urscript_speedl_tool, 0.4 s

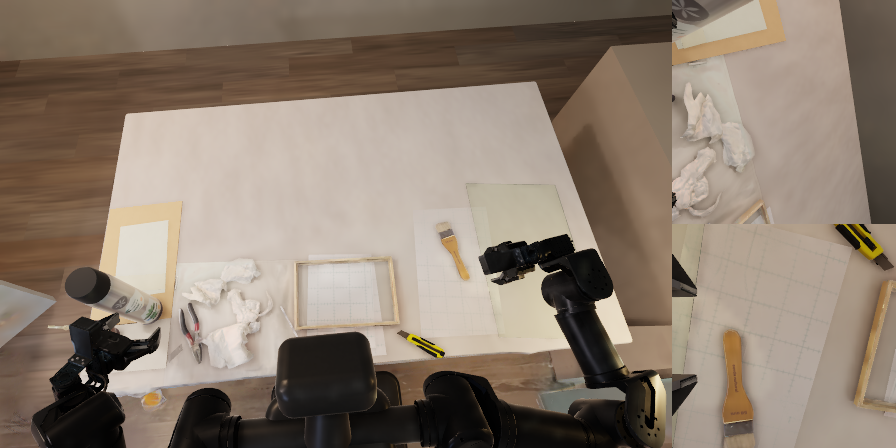R 412 1007 306, -23 97 9, -23 -14 96, 59. L -476 931 154, 26 59 76, 95 -2 -31, 107. Camera 1184, -1 92 40, 100 1 0

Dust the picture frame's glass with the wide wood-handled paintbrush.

speedl(in_tool([-0.026, 0.075, 0.103, 0.29, -0.28, -1.45]), a=5) # right
rq_move(144) # right
speedl(in_tool([0.000, 0.000, 0.000, 0.00, 0.00, 0.00]), a=5) # left
rq_move(0) # left
